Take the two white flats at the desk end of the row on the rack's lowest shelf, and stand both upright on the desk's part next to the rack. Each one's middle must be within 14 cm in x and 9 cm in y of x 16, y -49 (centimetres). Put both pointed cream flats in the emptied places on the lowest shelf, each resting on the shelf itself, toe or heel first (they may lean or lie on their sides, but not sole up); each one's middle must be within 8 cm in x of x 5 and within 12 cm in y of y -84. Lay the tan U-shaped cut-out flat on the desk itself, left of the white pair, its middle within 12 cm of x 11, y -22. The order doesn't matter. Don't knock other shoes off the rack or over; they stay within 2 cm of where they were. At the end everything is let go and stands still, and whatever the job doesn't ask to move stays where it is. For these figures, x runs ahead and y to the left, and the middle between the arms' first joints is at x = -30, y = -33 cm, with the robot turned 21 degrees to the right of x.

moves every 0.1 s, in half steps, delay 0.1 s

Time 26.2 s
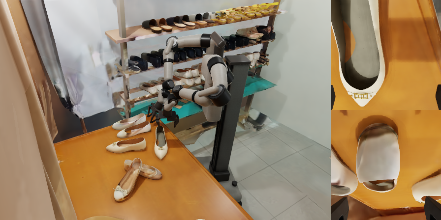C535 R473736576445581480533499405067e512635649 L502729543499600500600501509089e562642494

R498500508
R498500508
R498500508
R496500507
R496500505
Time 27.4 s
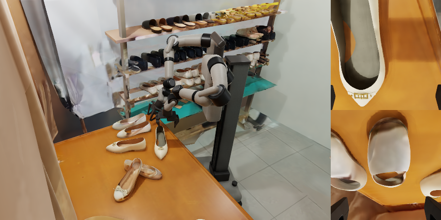C535 R474737582443581487523500403067e514634651 L502729543499600500600501509089e562642494

R534512559500526500500
R532510557499526502500 Le496480507
R536514564500528500506 Le493478509
R535514561500528500506e510522540 L492494500
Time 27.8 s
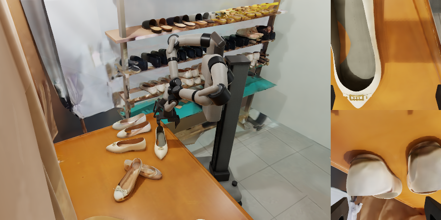C535 R480739593441581498505501400068e515635656 L504730543501600500600499510089e561641494

R534510559500526500505e512524541 L491494504
R535514561500528500500 L504504501
R536516564500526500500 L498508514490502497500
R536516560498524499500 L487508523482502499500e435502532
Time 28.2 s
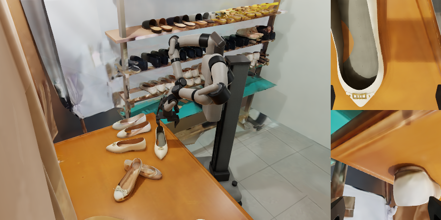C535 R487742607441580510485501401074e517639663 L502730543500600498600501509089e559641496

R536516560499526502500e513530535 L480506534478504498500e420504542
R534520559499526502500e515538537 L476504533475504499492
R540526559499524498500 L476506535473504499492
R537528562501522498500 L484510537474504497500
